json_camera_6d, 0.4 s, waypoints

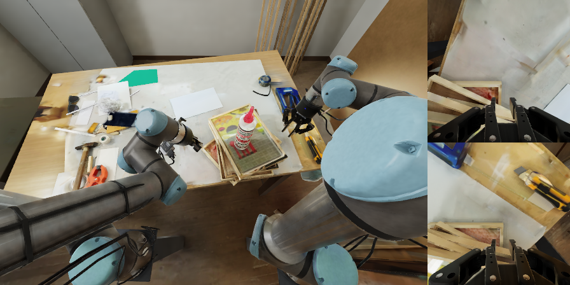R 328 -47 761, -25 64 73, 66 67 -36, 30. L -71 -3 744, 33 17 93, -66 -67 35, 31. Camera 761, -1 -47 -88
{"right": {"position": [0.328, -0.047, 0.761], "rotation": [0.712, -0.389, 0.585, 0.656, 0.666, -0.355], "gripper": 0.030}, "left": {"position": [-0.071, -0.003, 0.744], "rotation": [-0.679, 0.726, 0.109, -0.656, -0.667, 0.354], "gripper": 0.031}}

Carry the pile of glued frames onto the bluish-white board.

{"right": {"position": [0.305, 0.010, 0.822], "rotation": [0.712, -0.390, 0.584, 0.656, 0.667, -0.354], "gripper": 0.031}, "left": {"position": [-0.040, 0.013, 0.823], "rotation": [-0.684, 0.722, 0.105, -0.650, -0.669, 0.362], "gripper": 0.030}}
